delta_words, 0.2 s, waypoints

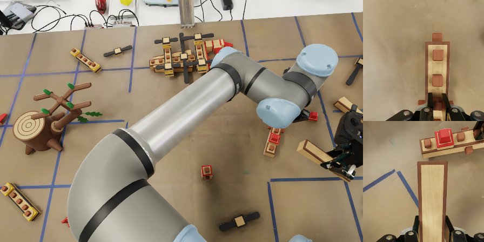R 358 649 164, -23 97 3, 51 9 86, 32. L 276 716 318, 6 100 -1, 92 -5 -39, 14. Camera 786, -6 91 41, 100 7 0

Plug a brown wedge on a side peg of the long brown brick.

R right 40 up 57 away 25 tipnear 6 cw 24 tipleft 13 close 32 L right 1 up 16 near 13 tipnear 4 ccw 6 tipright 20 close 14
